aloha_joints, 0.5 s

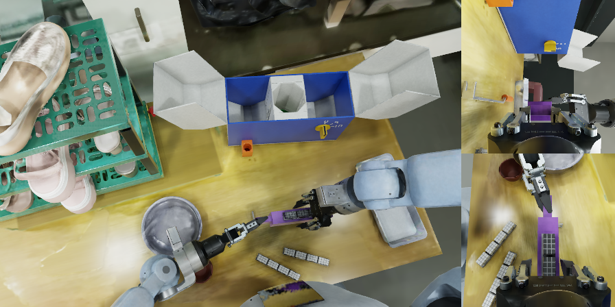R joints -129 -30 58 128 55 -23 -11, 249 -129 120, 0 42 -91, 99 -11 -5, 46. L joints 58 -40 26 -99 -106 24 28, 264 -41 122, 22 -97 -10, 3 -9 100, 30. Camera 170 71 1178, 26 -7 -96, -26 -97 0
[1.020, -0.704, 0.445, -1.734, -1.847, 0.416, 0.494, 0.29, -2.258, -0.525, 1.005, 2.236, 0.968, -0.401, -0.185, 0.45]

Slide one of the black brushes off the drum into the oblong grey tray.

[1.020, -0.707, 0.445, -1.735, -1.847, 0.417, 0.500, 0.00, -2.030, -0.133, 0.797, 2.162, 0.707, -0.122, -0.515, 0.45]
